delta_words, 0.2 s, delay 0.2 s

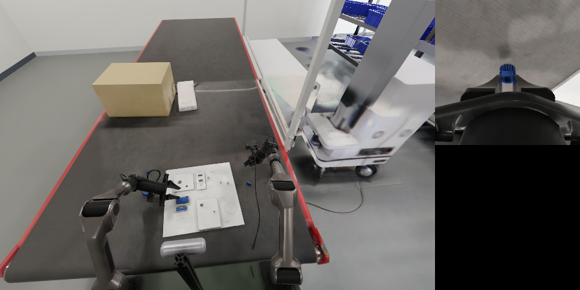R 181 875 705, -23 93 29, -81 -2 -58, 14. L -221 861 499, 78 62 11, 0 17 -99, 42. Camera 925, -1 72 69, 100 2 0

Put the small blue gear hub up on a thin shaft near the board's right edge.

R left 12 up 9 near 13 tipaway 1 ccw 2 tipleft 1 close 14 L left 28 up 15 away 20 tipaway 15 cw 14 tipleft 7 close 1
